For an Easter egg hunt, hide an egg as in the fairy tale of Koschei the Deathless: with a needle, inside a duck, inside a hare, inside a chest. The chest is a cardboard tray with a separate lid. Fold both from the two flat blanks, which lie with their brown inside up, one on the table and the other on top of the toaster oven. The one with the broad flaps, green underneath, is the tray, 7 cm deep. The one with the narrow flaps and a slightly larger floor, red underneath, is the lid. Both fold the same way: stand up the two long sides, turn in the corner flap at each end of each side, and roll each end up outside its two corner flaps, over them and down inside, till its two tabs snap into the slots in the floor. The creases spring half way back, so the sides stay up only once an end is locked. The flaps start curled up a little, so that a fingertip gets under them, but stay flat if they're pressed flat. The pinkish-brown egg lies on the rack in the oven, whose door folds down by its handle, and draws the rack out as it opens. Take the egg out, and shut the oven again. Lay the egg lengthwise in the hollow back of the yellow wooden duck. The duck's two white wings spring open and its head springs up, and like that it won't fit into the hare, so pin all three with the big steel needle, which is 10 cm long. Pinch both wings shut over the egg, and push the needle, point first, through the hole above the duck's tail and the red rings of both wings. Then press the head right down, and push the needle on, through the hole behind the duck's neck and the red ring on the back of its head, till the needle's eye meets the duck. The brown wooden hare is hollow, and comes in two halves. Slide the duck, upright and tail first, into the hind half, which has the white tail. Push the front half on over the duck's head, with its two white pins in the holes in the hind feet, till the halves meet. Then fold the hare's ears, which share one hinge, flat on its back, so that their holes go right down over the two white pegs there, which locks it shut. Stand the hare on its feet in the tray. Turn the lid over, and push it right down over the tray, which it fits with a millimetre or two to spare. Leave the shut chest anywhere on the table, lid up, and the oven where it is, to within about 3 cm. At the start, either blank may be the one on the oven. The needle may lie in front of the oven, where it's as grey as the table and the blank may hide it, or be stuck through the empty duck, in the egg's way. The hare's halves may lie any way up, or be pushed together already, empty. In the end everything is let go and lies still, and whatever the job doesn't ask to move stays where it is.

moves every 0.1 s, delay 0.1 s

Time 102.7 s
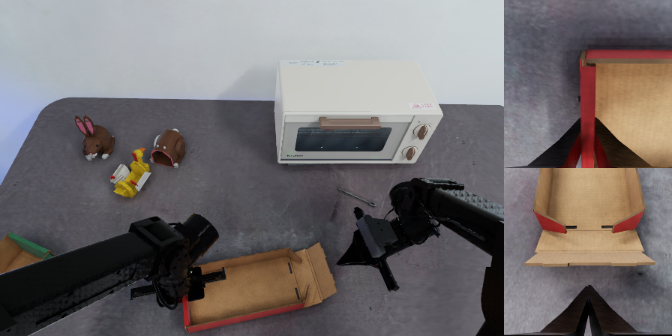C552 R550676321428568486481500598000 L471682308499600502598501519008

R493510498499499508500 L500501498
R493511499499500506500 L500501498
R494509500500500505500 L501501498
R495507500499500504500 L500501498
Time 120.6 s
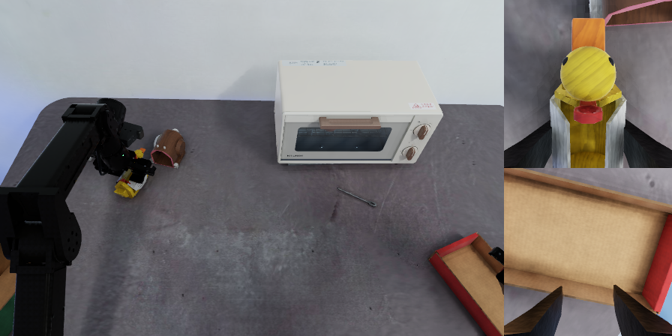C552 R623664299512599507559499419039 L430682382505599516594501465049

R489491518503494496500
R488491518503494496500
R483490524504492494500
R478488531505490494500
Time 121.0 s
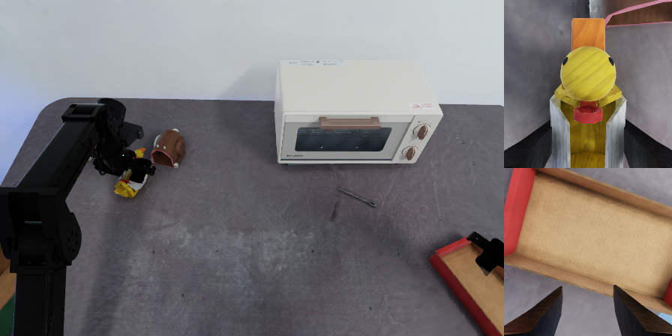C552 R616661307516598512567498425039 L430682382505599516594501465049

R489491520504495496500
R489491519504495496500
R484490524504492495500
R479487531506490495500
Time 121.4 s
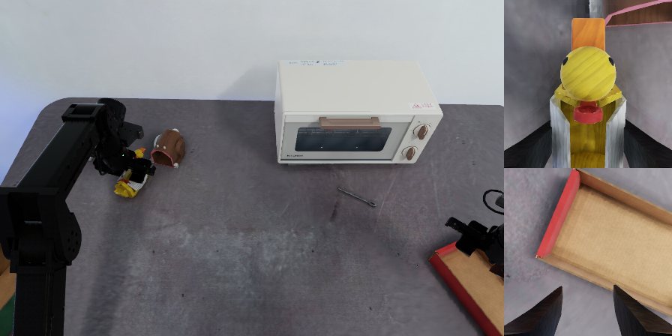C552 R610657316520596519574498432039 L430682382505599516594501465049

R488492519504494496500
R488491519504495496500
R483489525505493496500
R478487531507490496500
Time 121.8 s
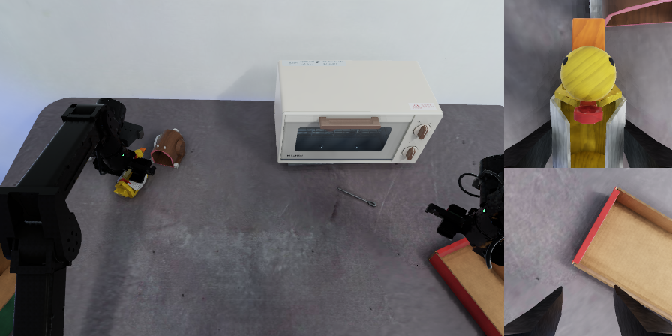C552 R603654324522594526580498440039 L430682382505599516594501465049

R487491520505494497500
R488491520504494497500
R483489525505492496500
R478486531507490496500
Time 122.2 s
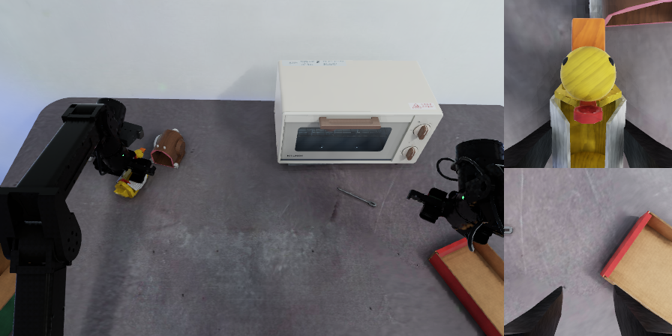C552 R597650333523592533586498448039 L430682382505599516594501465049

R487491520505494497500
R487491520505494497500
R482489525506492496500
R477486532508489496500
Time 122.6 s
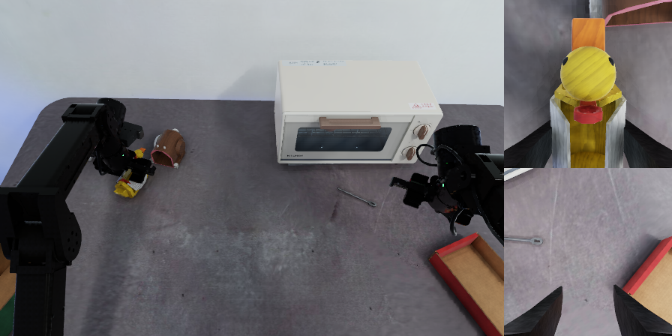C552 R590647341522589541590498456039 L430682382505599516594501465049

R486490521506493497500
R486490521505493498500
R482488526506491498500
R477486531508489497500
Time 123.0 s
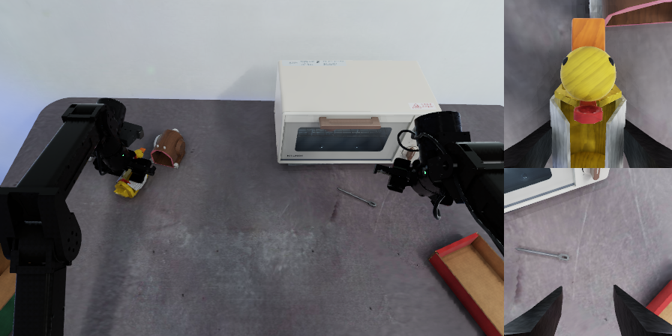C552 R583643350520585549594498465039 L430682382505599516594501465049

R485491520506493498500
R485490521506493498500
R481488526506492498500
R475486532508489498500
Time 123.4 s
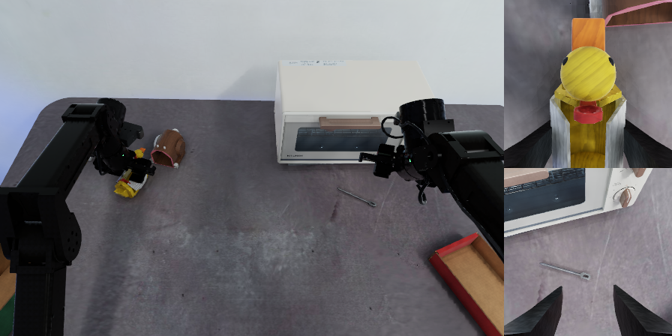C552 R577640359516581557597499474039 L430682382505599516594501465049

R484491521506493499500
R484490521506493500500
R480488526507491500500
R476487528508489500500
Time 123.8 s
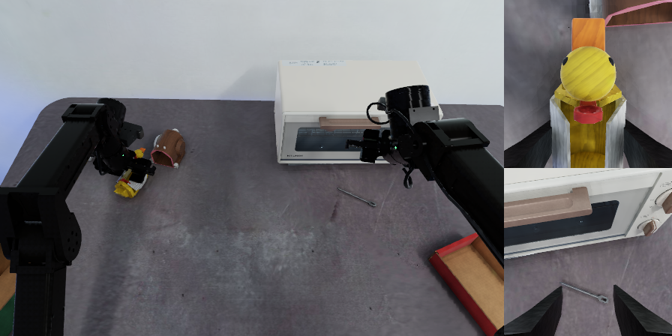C552 R570636367512576564598499482039 L430682382505599516594501465049

R482491520506492500500
R486494518505494500500
R488496518504494500500
R488498518504494500500
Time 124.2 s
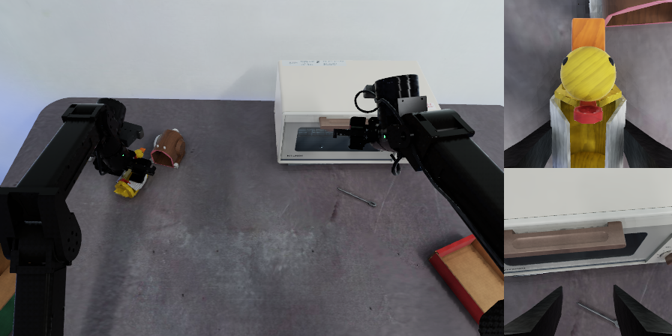C552 R565633375506572569600500491039 L430682382505599516594501465049

R490498515503495500500
R491497512503496500500
R492497510503497500500
R492498510503497500500
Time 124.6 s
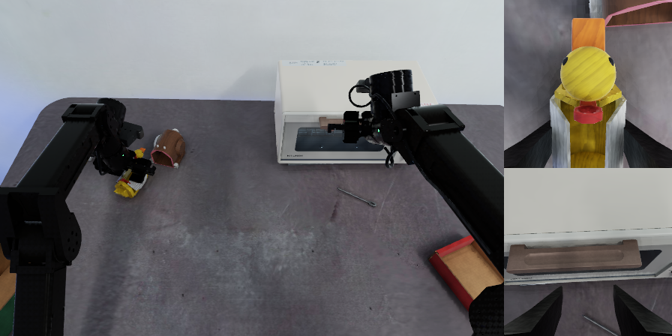C552 R562633379504570571600500495039 L430682382505599516594501465049

R492498510503497500500
R492498510502496500500
R493498509502496500500
R495499505502497500500
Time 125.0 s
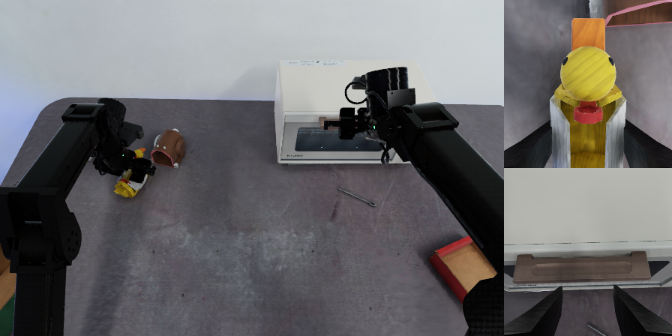C552 R561633382502569572600500497039 L430682382505599516594501465049

R496499503
R497498502
R497498502
R497498502
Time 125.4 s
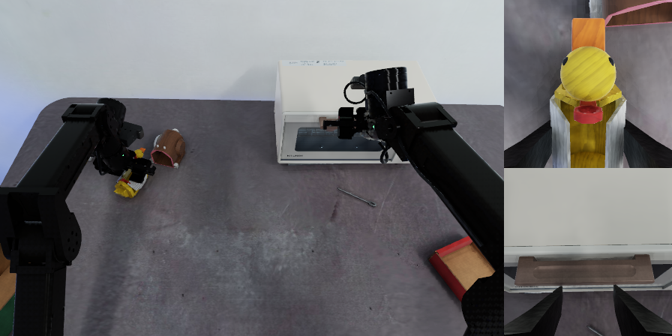C552 R560633382502569573600500498039 L430682382505599516594501465049

R497498502
R498499501
hold
hold
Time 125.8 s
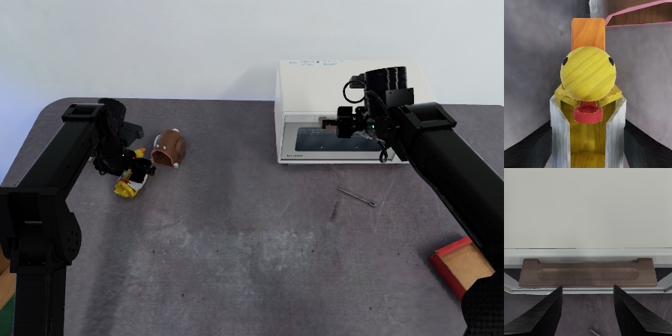C552 R560633383501568573600500499039 L430682382505599516594501465049

hold
R500503507 L506487494499495500490
R500506514 L513475489498491499490
R501507512 L513476490498492499490
R502509508 L520486485497488498490
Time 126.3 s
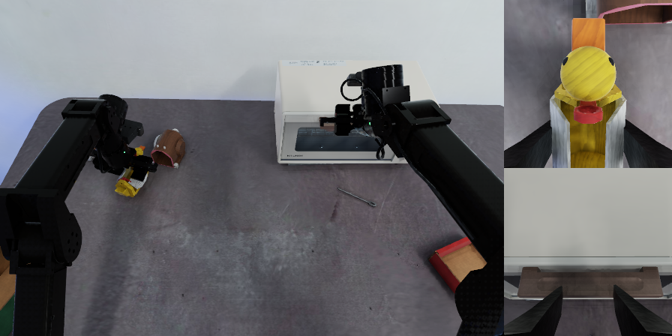C552 R559634386500568573600500499039 L432677381504599516596501471049

R502510507 L524497476495483498490
R502509505 L521499481496486498490
R502508502 L522497484498485499490
R502507501 L523499480497482499490
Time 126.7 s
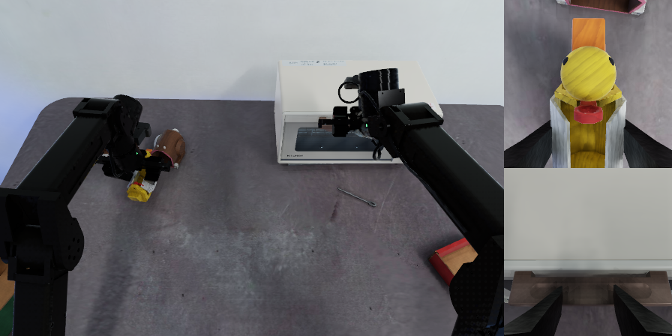C552 R559637388500568573600500499039 L440674374504599512599497486049

R502506501 L519499484497486499490
R502507490501500500500 L522499484498485499490
R502509480502500500500 L523500479497482500490
R502510482 L519499483498486500490
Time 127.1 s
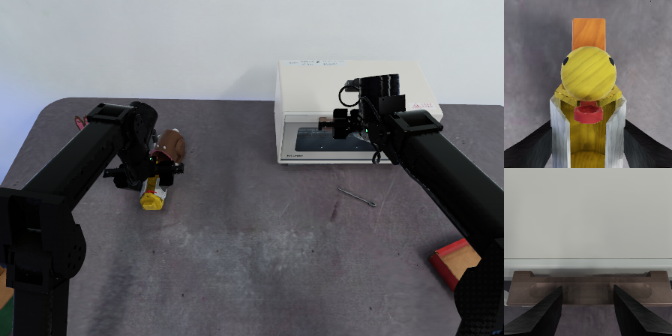C552 R559638387500565576600501500039 L448675367503600509600496505049

R500512482500501499500 L521499482498485500490
R500515478501501499500 L523499479498481501490
R500514482 L518499483498485501490
R501514483500500500500 L520499482499485501490
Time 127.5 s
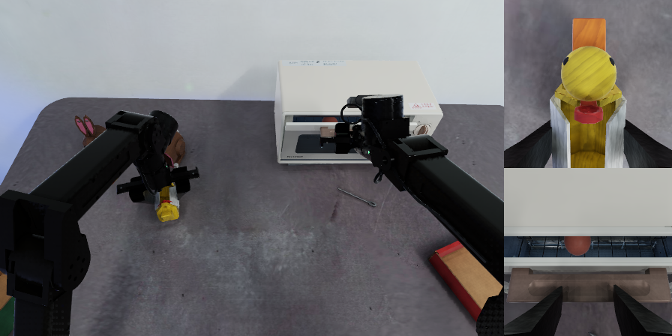C552 R559640380501561579600500499039 L457674360502600506597497523049

R501516479501500500500 L521500478498482502490
R500514483 L518499482498485502490
R500515485501501500500 L519499481499485502490
R500518482502501500500 L521499477498482503490
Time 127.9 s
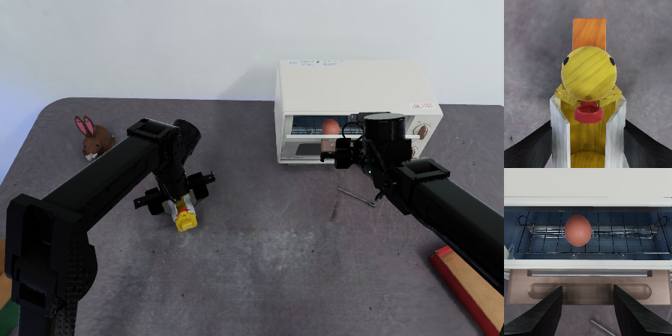C552 R559643374500558581600500500039 L465674354500600505592498540049

R500516485 L517499482499485503490
R501516486501501500500 L518499480499484503490
R501519483503501500500 L519499477499481503490
R500516487 L515499481499485503490
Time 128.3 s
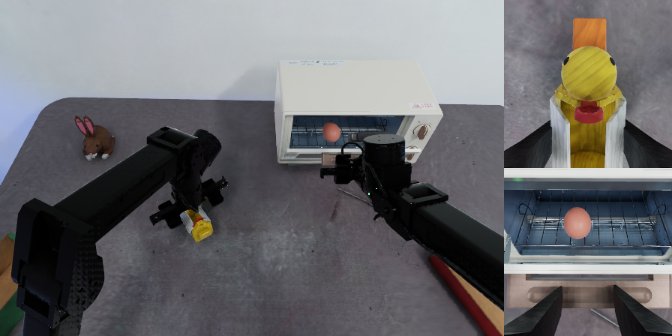C552 R559647368501555583600499499039 L474674347497600504582500557049

R500514489503500501500 L517499480500485503490
R501517488504500501500 L519500477500482504490
R501515490 L515499481500485504490
R501515492503501500500 L516499479500484504490
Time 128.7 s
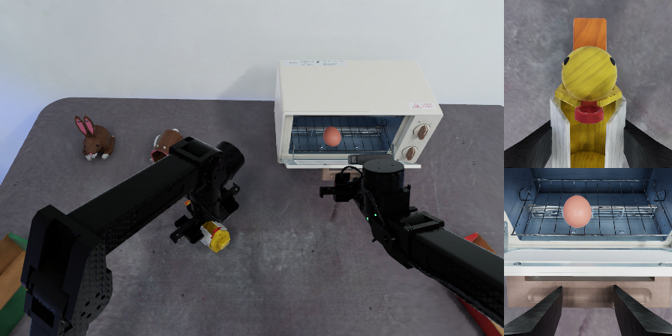C552 R559653362501551586600500500039 L483674340495600503571502570049

R502519491504501500500 L518499477501481505490
R502516492 L515499482501485504490
R502517494503501501500 L516500481501485504490
R501518495505501501500 L518500478501482505490
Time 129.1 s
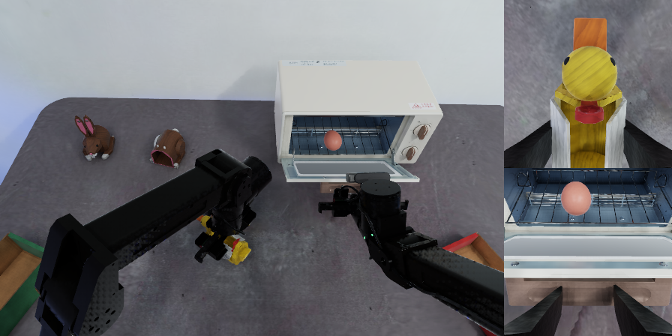C552 R559659358501549587600499499039 L491674333492600503557502582049

R502512498505501501500 L514500481501485505490
R502509500506501501500 L516501479501485504490
R501506502509501501500 L517501478502482505490
R500502502509501501500 L513501482502485505490
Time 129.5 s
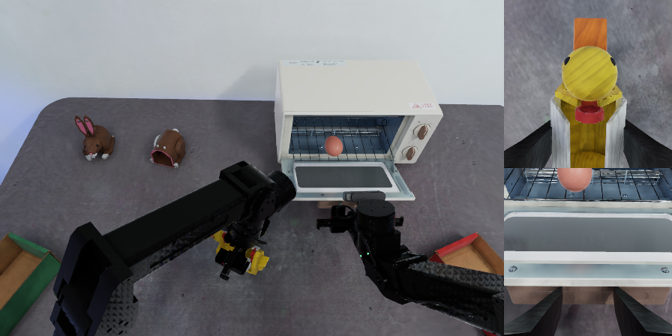C552 R559669355501549587600499499039 L499674326490599503541501591049

R500504502509500501500 L511511483502487505490
R500507502509500501500 L510520484502486505490
R500506502507500501500 L507520488502489504490
R500506503507501501500 L501513493501494503490
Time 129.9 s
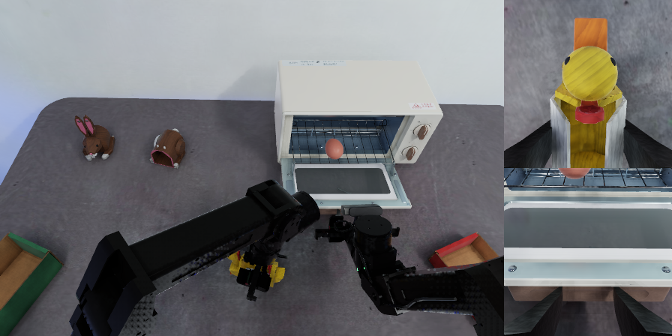C552 R559676354501543590600499500039 L506678320486599504526500596049

R500509503508501501500 L496507499501497503490
R500507503507501500500 L494505499501498503490
R500497498506500500500 L493505499500499503490
R501497492 L494504499500499503490
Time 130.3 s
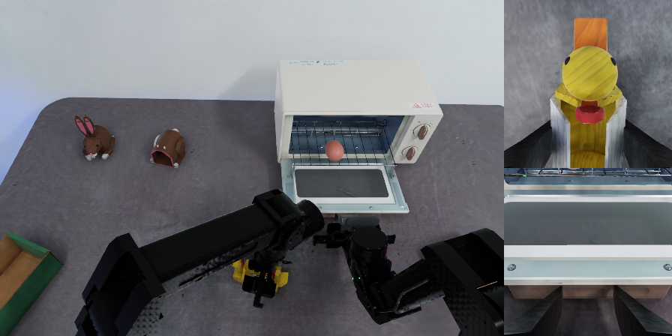C552 R559680354501537593600500499039 L507681319486599504523499597049

R502498489 L495503499
R501500490 L494504498500500503490
R500500492 L494504498500500503490
R500500492 L494503498500500503490
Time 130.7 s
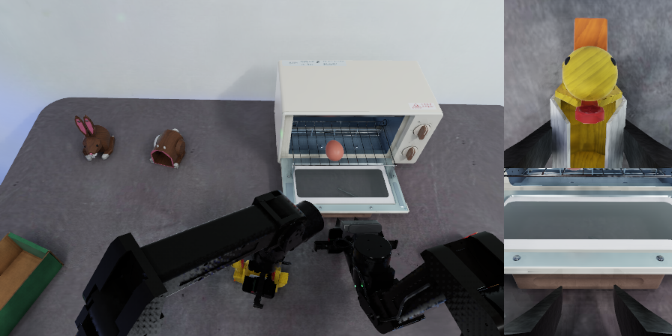C552 R559679351500536593600500500039 L508682319486599504523499597049

R500500492 L494502499500500503490
R501500492 L494503499500500503490
R501499495 L494503498500500503490
R502499498 L494503499500500503490
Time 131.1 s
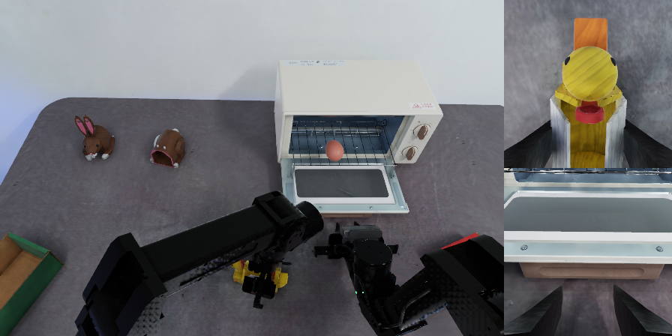C552 R559680348500536593600499501039 L508682319486599504523499597049

R502500499 L494503499500500503490
R502501499 L494503499500500503490
R502500499 L494502499500500503490
R502500498 L495502499500500503490
R502500499 L495502499
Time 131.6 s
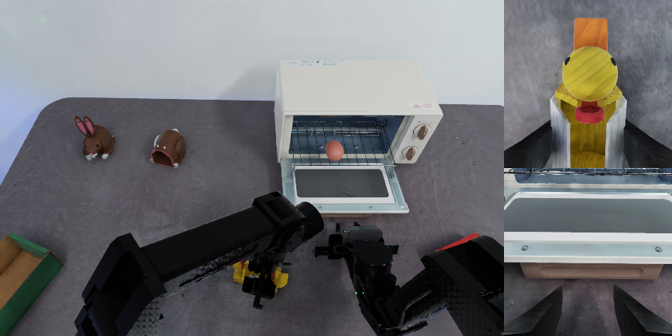C552 R559679348500536593600499500039 L507682319486599505523498597049

L496502499
L498502499
L498501499
L499501499
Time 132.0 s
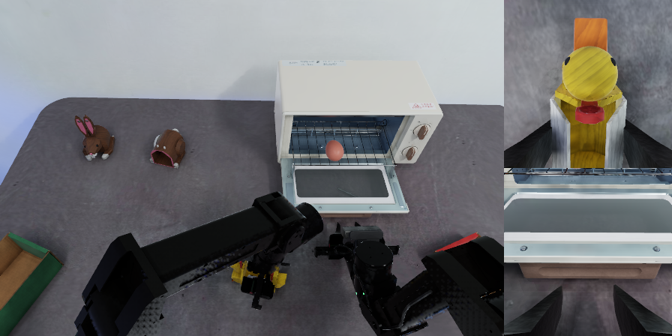C552 R559679348500536593600500500039 L506682319484599505523498597049

L499501499
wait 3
R499487506496500500522 L500501499499499500539
R498474512491500500522 L500501499499499500539
R497471513487499499513 L501499499499500499532
R498478509483499499500 L505494501501500497513
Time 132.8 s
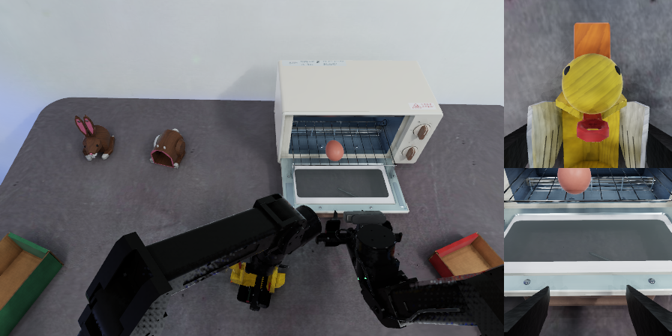C552 R559670352501539592600500498060 L505684318481598503522501598080

R498479508483498499500 L505494501501501497500
R498477509484498499500 L504496501
R497476510484499499500 L504498501
R497474512484499500500 L503499501
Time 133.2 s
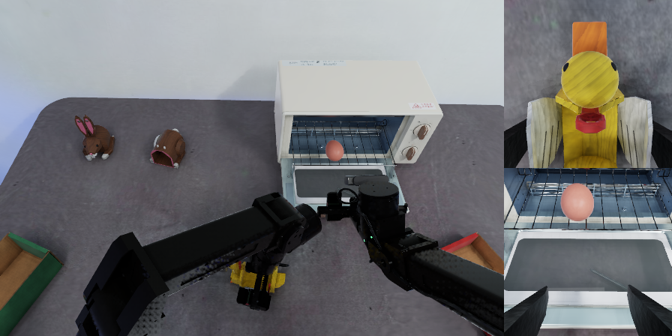C552 R558658357501555584600499500061 L505683318483598503522500598087

R497475511485499500500 L502499501
R496481517485499501500
R495486524484500501500
R496490525485500501500
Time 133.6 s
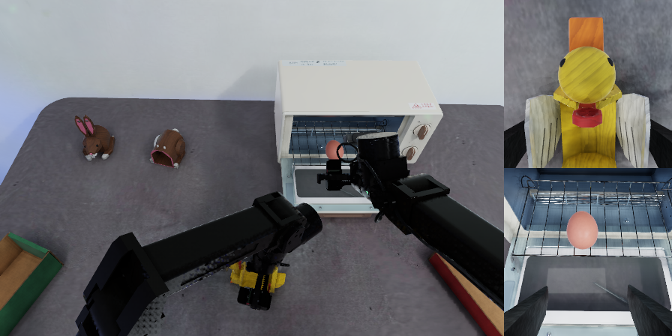C552 R557648365500568573600499500061 L506683319484599504523500597087

R496501525486500501500 L501492499
R496510528487500501500 L503484499
R496514527488500501500 L502481498
R497509513492500501500 L501478497
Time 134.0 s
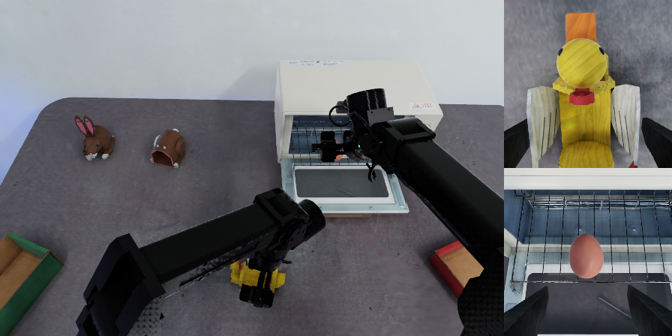C552 R556647377500579561600500499061 L507679319485599505523499597087

R498504502497499500500 L501475496
R498500500 L485481497500503501500
R498499501 L467491498499507501500
R498499501 L463495502500510500500
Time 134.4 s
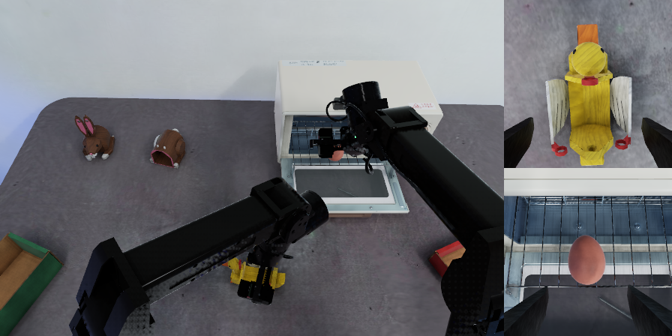C552 R556649379501582557600500499061 L505671318485599504526500597087

R498499502 L465494504501511499500
R498499502 L465494503502512500500
R498499501 L465494504502512500500
L464494504502512500500
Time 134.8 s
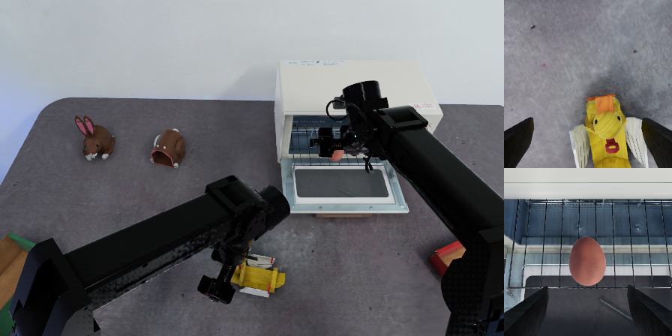C552 R555649379500582558600500499061 L491668318487599506538499592087

L463494504503512501500
L465494504503512501500
L465494504503512502500
L463494504503512502500
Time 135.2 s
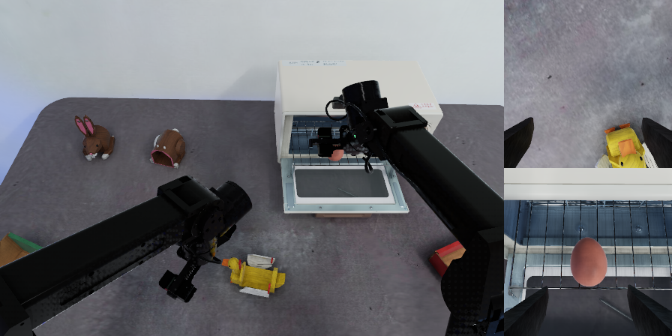C552 R555649379500581558600500500061 L477666318488599510551498586087

L463494504503512502500
L464494504503512503500
L463494503503513503500
L464494503503512503500
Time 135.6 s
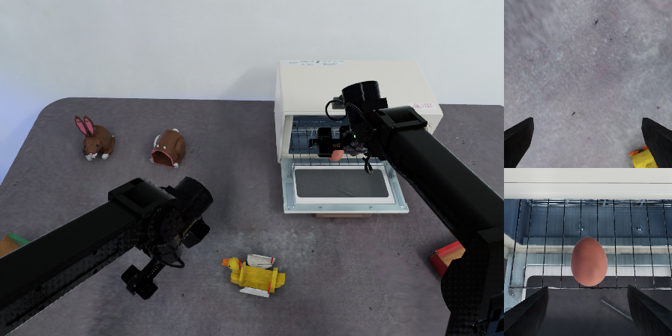C552 R555649379500582558600500500061 L463663318489598513563497578087

L463493504503512504500
L463493504503512505500
L465493503503511505500
L478496503502508503500
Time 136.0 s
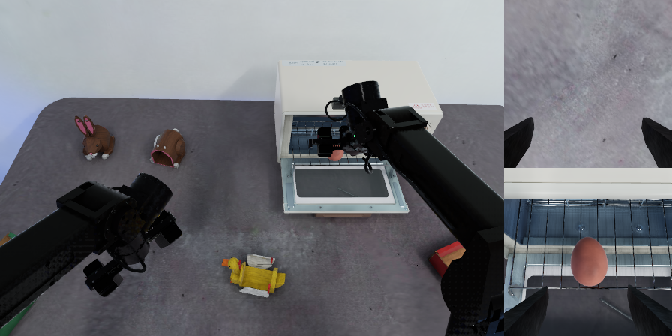C552 R555649379500582558600500500061 L450661318487598517573498568087

L482497503502507503500
L482497503502506503500
L482496503502505503500
L485497503502505502500
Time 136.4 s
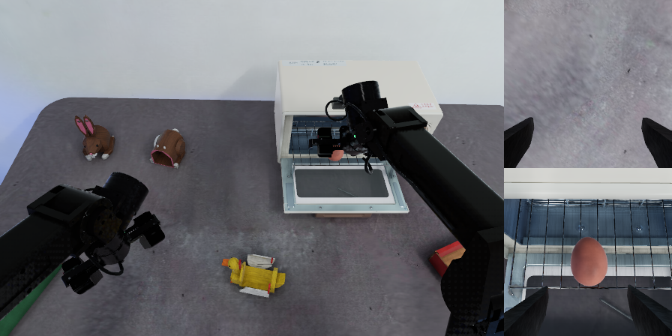C552 R555649379500582558600500500061 L442660319486597519578499562087

L488497503502504502500
L490497503502503502500
L491498503502502502500
L491498502502502502500
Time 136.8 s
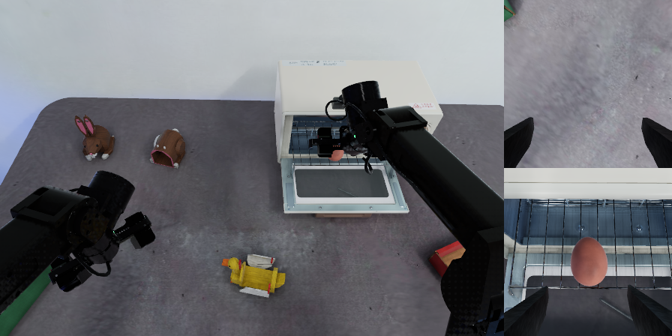C552 R555649379500582558600500500061 L438659319485597520581500558087

L490498502502502502500
L491498503502502501500
L494499503
L498499503
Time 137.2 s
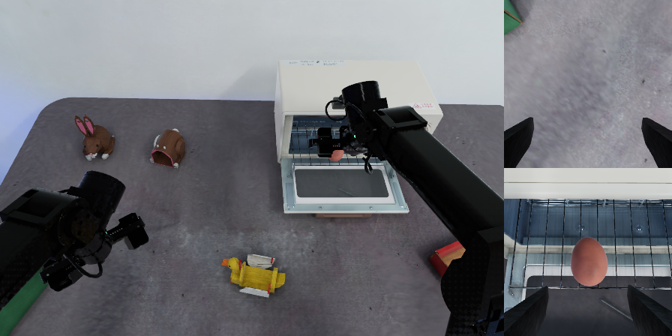C552 R555649379500582558600500500061 L435658319484596521583501556087

L499499502
L499499502
L499499502
L499500502
L500500502
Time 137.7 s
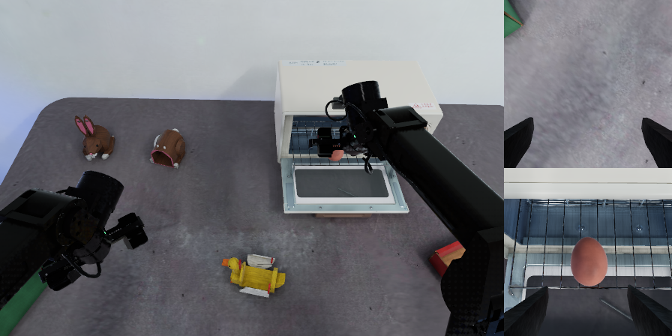C552 R555649379500582558600500500061 L435658319484596522583501556087

hold
hold
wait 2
R501510506500499500500
R502519511500497500500
